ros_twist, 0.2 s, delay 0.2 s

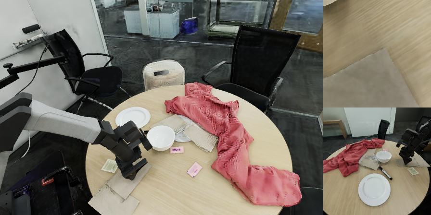R 420 -41 20, 30 -3 -95, -10 -100 0, 69. Camera 345 -495 689, 38 68 -63, 84 -54 -8

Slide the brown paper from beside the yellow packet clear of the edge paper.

twist: {linear: {x: 0.004, y: 0.000, z: 0.016}, angular: {x: 0.00, y: -0.04, z: -0.01}}
gripper: {position: 0.069}
